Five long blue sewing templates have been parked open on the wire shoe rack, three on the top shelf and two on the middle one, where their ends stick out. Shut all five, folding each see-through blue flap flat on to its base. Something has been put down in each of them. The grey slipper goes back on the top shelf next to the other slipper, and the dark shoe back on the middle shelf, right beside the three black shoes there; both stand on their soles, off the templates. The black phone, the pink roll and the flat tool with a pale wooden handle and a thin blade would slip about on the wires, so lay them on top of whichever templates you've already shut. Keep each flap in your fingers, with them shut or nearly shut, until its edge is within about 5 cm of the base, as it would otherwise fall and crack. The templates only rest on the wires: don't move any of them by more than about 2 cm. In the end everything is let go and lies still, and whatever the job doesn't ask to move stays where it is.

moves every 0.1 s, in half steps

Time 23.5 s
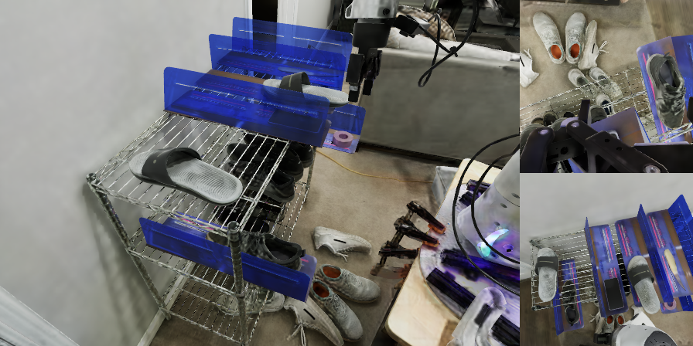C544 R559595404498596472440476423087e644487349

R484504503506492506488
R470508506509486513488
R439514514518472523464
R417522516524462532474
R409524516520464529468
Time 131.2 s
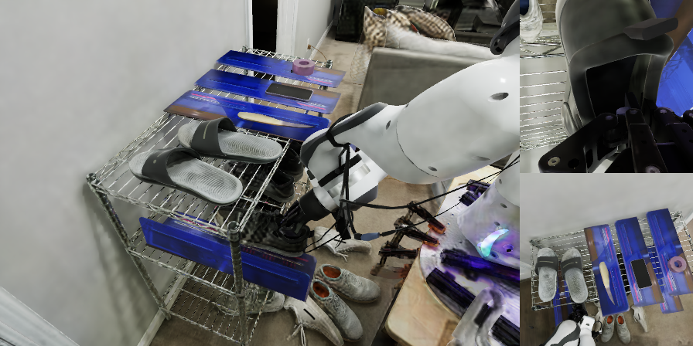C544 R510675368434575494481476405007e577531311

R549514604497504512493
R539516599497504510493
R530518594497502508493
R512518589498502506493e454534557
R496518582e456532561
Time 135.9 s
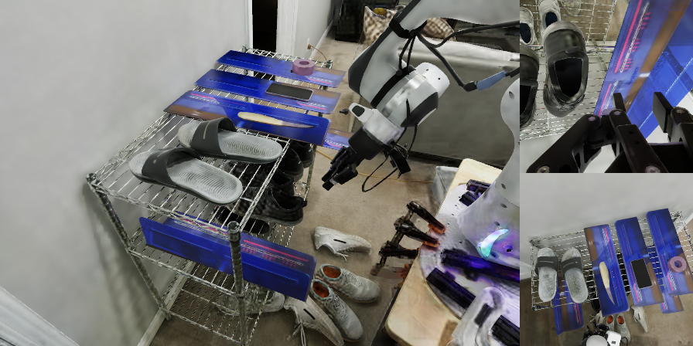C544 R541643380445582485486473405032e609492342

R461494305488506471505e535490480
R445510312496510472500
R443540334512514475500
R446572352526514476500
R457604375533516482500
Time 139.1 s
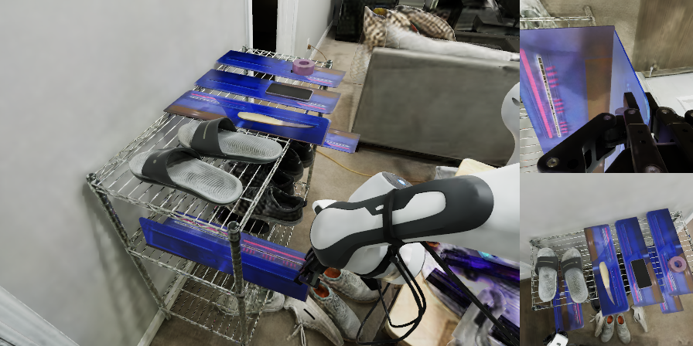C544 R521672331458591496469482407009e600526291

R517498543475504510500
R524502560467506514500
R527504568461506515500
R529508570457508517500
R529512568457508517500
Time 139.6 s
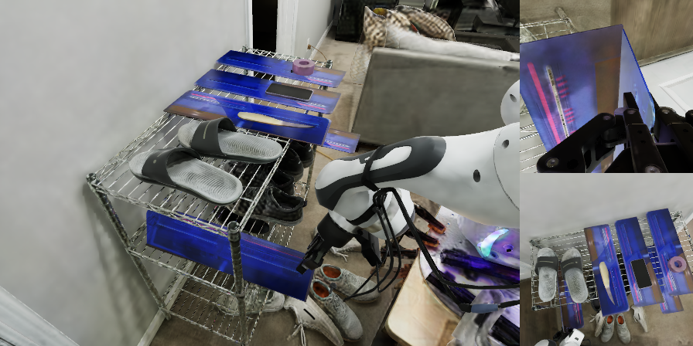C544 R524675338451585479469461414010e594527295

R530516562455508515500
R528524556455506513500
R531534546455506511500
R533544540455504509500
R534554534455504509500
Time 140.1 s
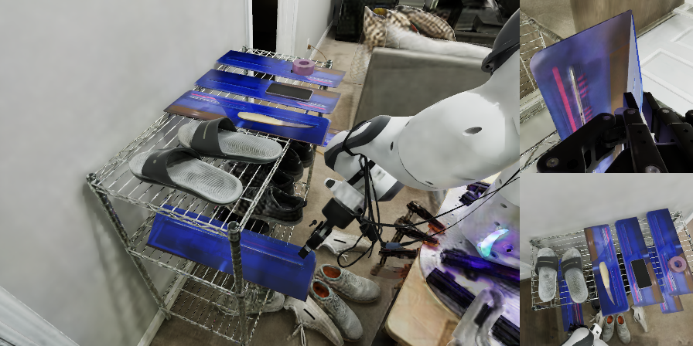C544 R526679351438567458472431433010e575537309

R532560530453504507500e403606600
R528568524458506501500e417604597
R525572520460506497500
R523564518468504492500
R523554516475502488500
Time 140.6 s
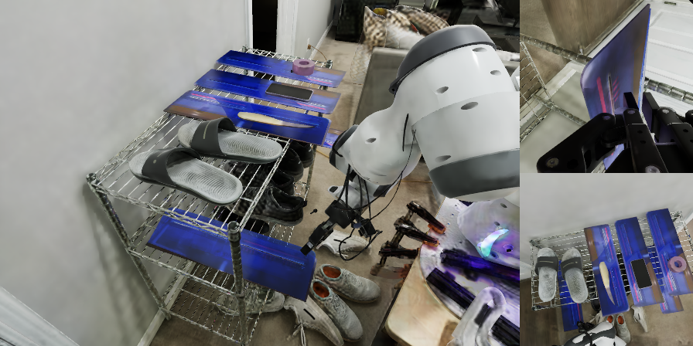C544 R529689358432553450472417451010e561553326

R527534520481500489507
R528518524485498489507
R527506520487498489507
R525500518489498489500
R520498507489498489500
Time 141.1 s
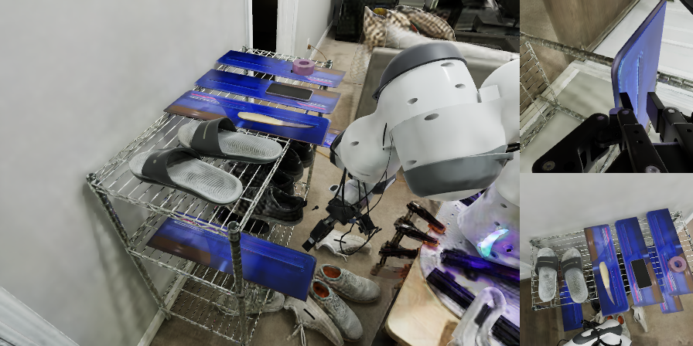C544 R532692364431551449471416454019e558559332

R518498499491496489500
R517498493491496489500
R517500491491496489500e500498502
R517500491491496489500
R517498493491496489500
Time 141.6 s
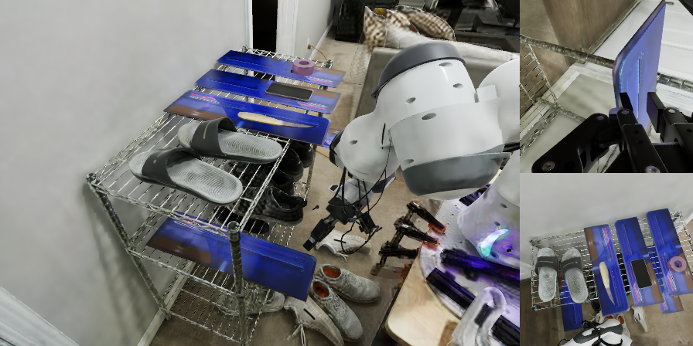C544 R533692364433552447471416455019e558560332

R512498497493498491500
R506498498494500494500
hold
hold
hold
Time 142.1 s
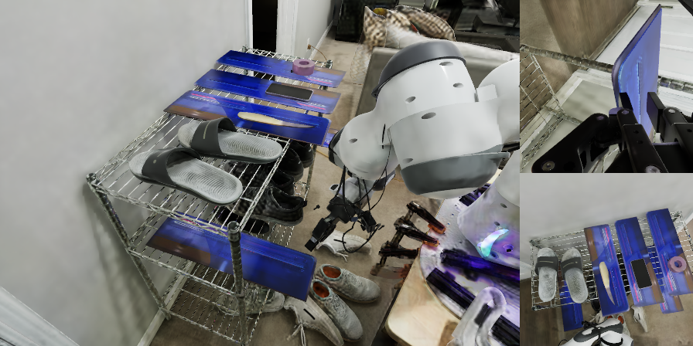C544 R534692364435552445468415458019e558559333

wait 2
R502486504
R503472508
R513436517506504498507
R525406522514510497507
R526390508521506481540
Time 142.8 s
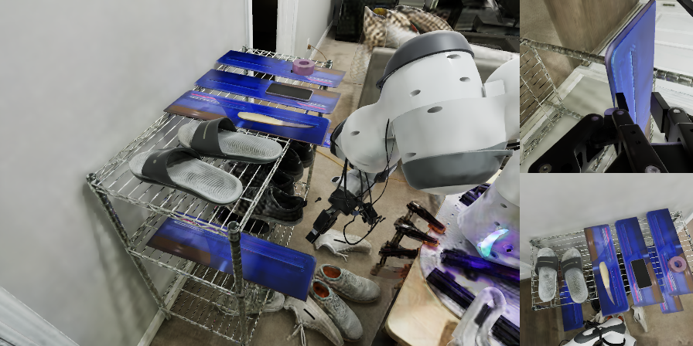C544 R535686368435555447466417455027e560555331

R523388488526500466540e585324408
R522408467525498464540e590336410
R523426455520500471540
R525454462511502483540
R528478478507504490531
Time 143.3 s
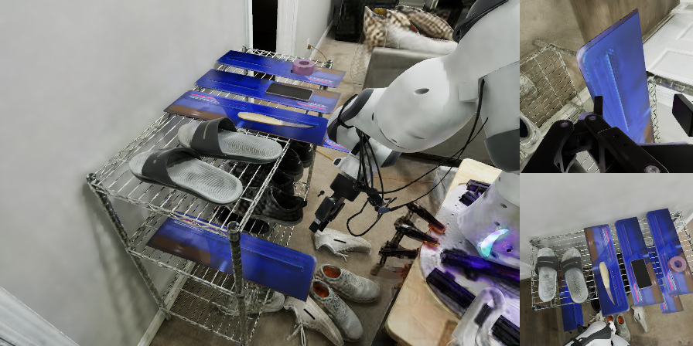C544 R537673365447571453455430445070e570535318

R522490494504504496522
R518494503504504498512
R512494503
R508494501
R504494498
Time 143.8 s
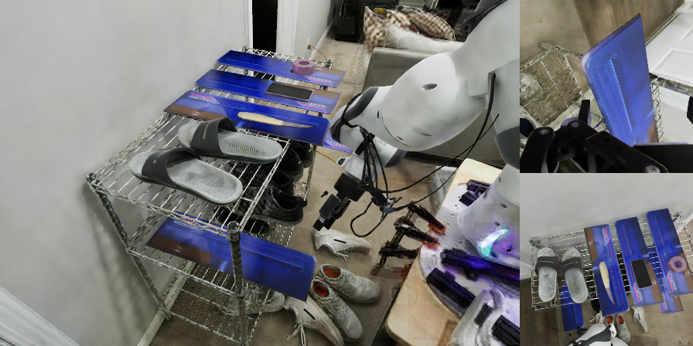C544 R539673365448572455453431445087e571533317

R502492496
R500494494
R500496496
hold
hold
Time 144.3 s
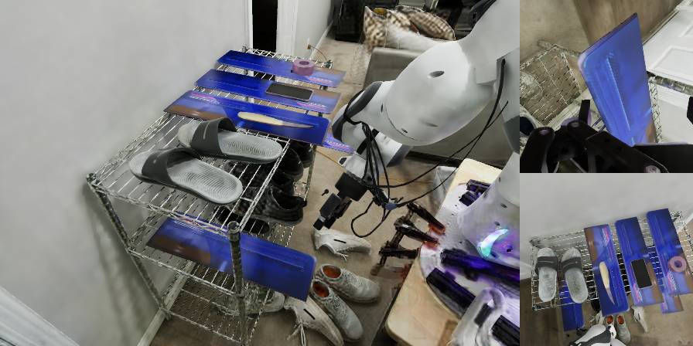C544 R539671365447572455452431446087e573530318

R502504500
R502504500
R502504502
R500504502
R500504502
R500504502
R500504502
R500504502
R500504502
R500504502
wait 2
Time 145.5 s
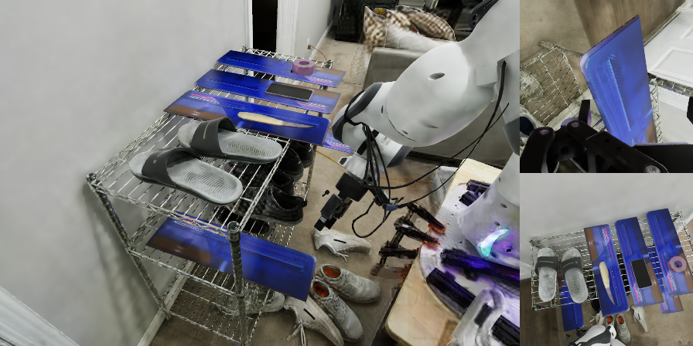C544 R540672365447572455453431445087e573531318

hold
hold
R496500500
R496500500
R496500500
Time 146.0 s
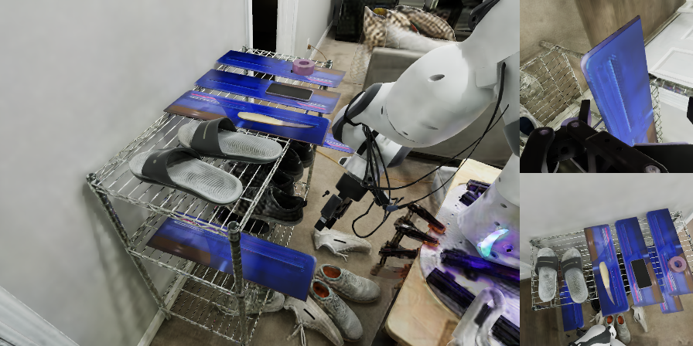C544 R540672365447572456453432444087e573531318

done
